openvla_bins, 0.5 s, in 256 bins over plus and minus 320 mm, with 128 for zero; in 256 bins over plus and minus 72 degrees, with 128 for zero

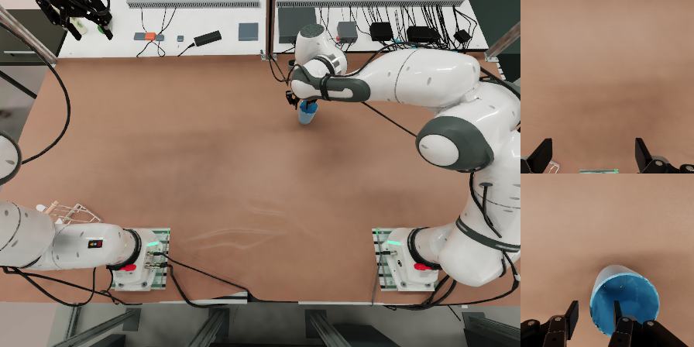R 180 -293 968, 9 34 94, 100 -2 -9, 42. L -462 -378 622, 3 42 91, 100 0 -3, 87. Camera 937, -2 -32 -95

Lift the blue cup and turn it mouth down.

128 129 130 128 128 128 122 128 128 128 128 128 128 255
